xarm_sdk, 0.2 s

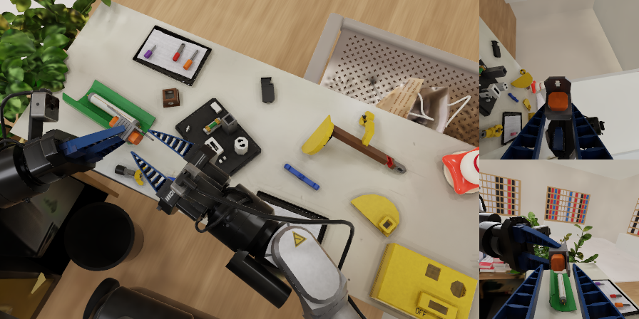R 351 49 210, 28 96 4, 95 -28 16, 40. L 355 94 213, 67 -73 11, -16 0 99, 32. Camera 228 -157 758, 27 10 -96, 35 -94 0
right.set_servo_cartesian([350.8, 49.0, 209.7, 75.4, -80.4, 178.1])
right.set_gripper_position(336)
left.set_servo_cartesian([354.6, 93.9, 212.6, 83.4, -6.8, 43.6])
left.set_gripper_position(268)

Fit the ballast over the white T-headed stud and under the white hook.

right.set_servo_cartesian([350.8, 48.9, 209.9, 75.5, -80.3, 177.9])
right.set_gripper_position(330)
left.set_servo_cartesian([350.8, 81.8, 221.0, 79.4, -13.1, 39.1])
left.set_gripper_position(0)
